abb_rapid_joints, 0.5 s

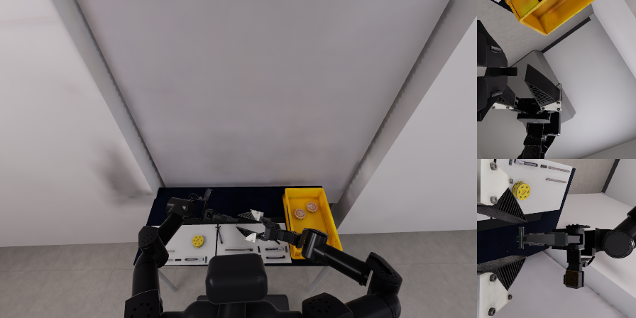R joints -45 -64 74 -114 -26 -3 11, 484 -2 353, 44 83 -35, 83 -22 51, 56. L joints -66 24 -76 -44 75 43 -79, 491 20 352, -20 -98 -9, -52 3 86, 10. Camera -55 -47 1398, 69 4 -73, 2 -100 -4
T_ROB_R: MoveAbsJ [-45.3,-64.4,73.7,-114.0,-25.5,-2.5,10.6], vmax, fine, tool0;
T_ROB_R: g_MoveTo 55.8;
T_ROB_L: MoveAbsJ [-65.5,24.3,-75.8,-44.2,74.9,43.1,-78.8], vmax, fine, tool0;
T_ROB_L: g_MoveTo 10.5;

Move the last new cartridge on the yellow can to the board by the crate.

T_ROB_R: MoveAbsJ [-45.5,-63.4,73.8,-113.6,-25.3,-2.0,10.5], vmax, fine, tool0;
T_ROB_R: g_MoveTo 14.9;
T_ROB_L: g_MoveTo 0.0;
